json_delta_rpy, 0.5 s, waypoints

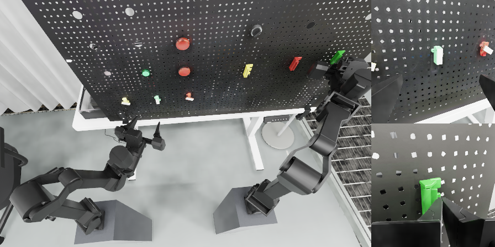R 384 -608 332, 91 -41 2, -41 -91 -1, 0. L 310 75 171, 92 -38 4, -38 -92 -2, 86. Camera -100 -49 836, 50 -2 -86, -9 -100 -2

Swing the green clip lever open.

{"right": {"position": {"x": -7.5, "y": 7.3, "z": -0.2}, "rotation": {"roll": 0.0, "pitch": 0.0, "yaw": 1.0}}, "left": {"position": {"x": 0.0, "y": -0.2, "z": 0.0}}}
